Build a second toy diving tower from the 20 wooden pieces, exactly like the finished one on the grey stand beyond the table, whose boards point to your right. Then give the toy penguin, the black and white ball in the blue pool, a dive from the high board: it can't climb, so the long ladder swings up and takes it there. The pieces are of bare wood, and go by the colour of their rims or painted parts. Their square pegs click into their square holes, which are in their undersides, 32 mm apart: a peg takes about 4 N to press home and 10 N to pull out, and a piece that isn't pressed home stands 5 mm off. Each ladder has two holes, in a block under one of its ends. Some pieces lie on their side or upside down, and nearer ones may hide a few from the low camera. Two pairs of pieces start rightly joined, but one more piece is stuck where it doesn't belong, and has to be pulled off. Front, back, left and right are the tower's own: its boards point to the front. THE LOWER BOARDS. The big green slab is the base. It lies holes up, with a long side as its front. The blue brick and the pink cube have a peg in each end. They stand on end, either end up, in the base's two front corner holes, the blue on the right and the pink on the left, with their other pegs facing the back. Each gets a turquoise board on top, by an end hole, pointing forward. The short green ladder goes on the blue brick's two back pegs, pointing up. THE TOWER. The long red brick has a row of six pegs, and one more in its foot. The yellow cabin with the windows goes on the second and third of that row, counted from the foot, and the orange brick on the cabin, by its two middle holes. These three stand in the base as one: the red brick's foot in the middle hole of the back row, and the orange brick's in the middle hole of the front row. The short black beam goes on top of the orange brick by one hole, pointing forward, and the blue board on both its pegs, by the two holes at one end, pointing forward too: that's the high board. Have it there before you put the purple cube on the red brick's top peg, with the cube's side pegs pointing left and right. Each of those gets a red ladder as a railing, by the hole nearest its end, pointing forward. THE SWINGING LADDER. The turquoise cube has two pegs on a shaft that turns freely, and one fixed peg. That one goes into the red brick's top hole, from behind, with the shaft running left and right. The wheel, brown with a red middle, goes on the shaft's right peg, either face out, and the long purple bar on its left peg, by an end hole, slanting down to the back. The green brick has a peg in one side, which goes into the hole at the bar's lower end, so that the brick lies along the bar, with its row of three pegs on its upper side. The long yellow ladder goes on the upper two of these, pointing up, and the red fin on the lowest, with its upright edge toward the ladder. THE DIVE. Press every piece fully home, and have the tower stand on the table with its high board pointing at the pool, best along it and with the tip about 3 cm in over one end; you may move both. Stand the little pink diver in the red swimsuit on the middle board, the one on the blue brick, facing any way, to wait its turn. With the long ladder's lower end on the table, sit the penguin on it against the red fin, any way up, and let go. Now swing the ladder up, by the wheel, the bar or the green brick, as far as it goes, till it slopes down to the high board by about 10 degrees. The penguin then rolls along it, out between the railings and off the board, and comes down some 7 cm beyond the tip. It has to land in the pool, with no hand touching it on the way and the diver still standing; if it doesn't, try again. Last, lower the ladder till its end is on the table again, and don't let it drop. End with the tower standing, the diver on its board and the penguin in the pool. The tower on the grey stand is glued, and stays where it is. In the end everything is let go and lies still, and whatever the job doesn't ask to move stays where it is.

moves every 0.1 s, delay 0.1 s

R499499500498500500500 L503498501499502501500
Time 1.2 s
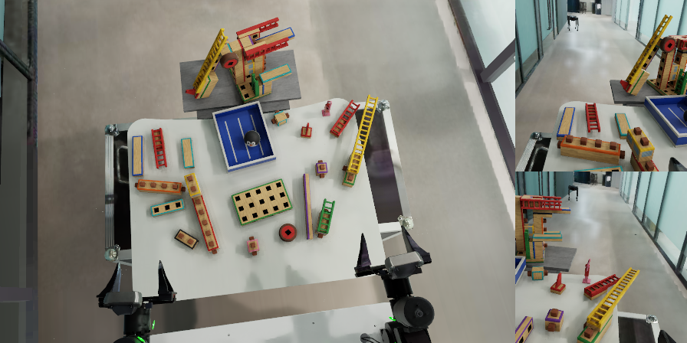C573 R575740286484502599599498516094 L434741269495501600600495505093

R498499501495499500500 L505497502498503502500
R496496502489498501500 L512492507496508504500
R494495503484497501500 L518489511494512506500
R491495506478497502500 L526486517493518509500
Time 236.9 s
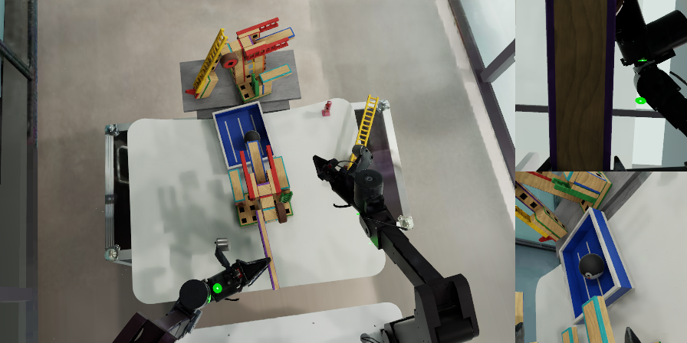C573 R547759336461557572566572479056 L511751269590501544499400504031

R572547498478505438500
R563540492479500448500
R552534491481498458500
R531524497488498477500
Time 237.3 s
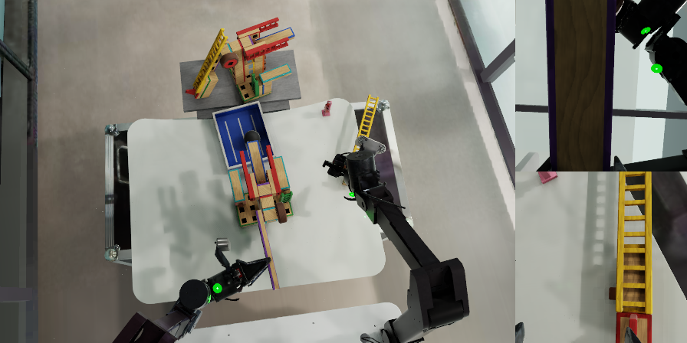C573 R569773335509583555594512467056 L511751269590501544499400504031

R516517503495499489500
R506508503499499497500
R503502502
R503499500
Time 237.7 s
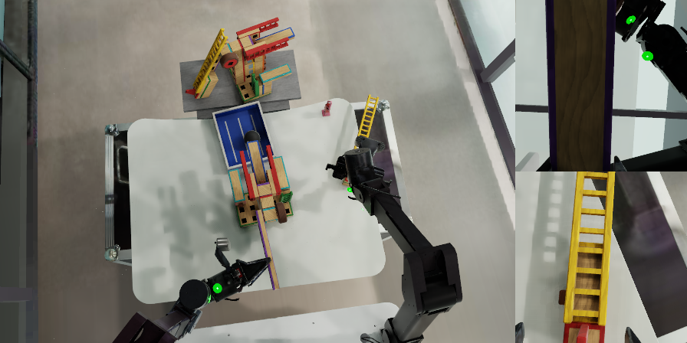C573 R572778336515584552595503468056 L511751269590501544499400504031

R502500499
R502500499
R502500499
R502500499
R502500499
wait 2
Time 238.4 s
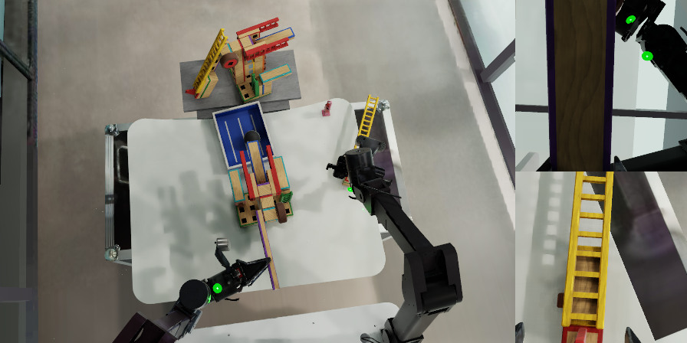C573 R573778336516584552595502468056 L511751269590501544499400504031

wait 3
R503509506
R505519512
R505526517
R503525519
R500517517
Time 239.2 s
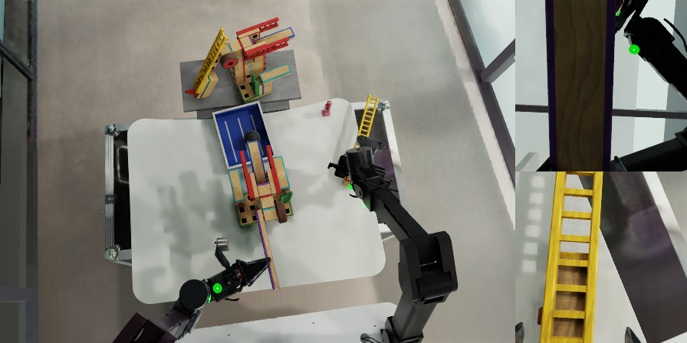C573 R576786340517585550594500467056 L511751269590501544499400504031

R499512513
R497505509
R497502505
R496499503501500501460
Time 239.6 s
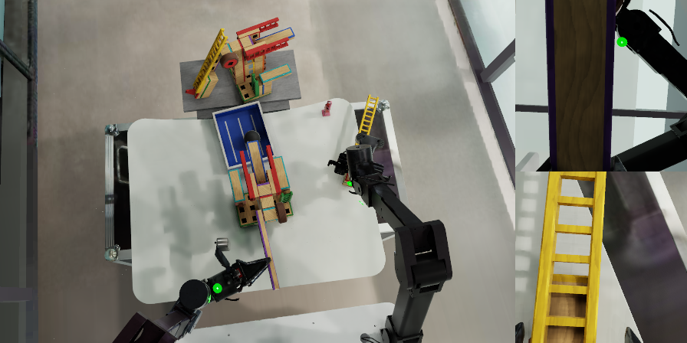C573 R576789342517584551595501467056 L511751269590501544499400504031

R496498502501500501460
R497498502501500501473
R498500501500500501485
R498494501500500501485
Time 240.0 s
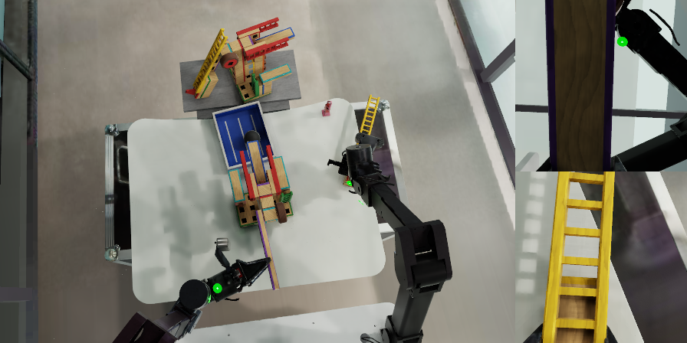C573 R576789343517584551595501468031 L511751269590501544499400504031

R498488501500500501485
R492473497
R486460494501499501490
R474452480501497501490
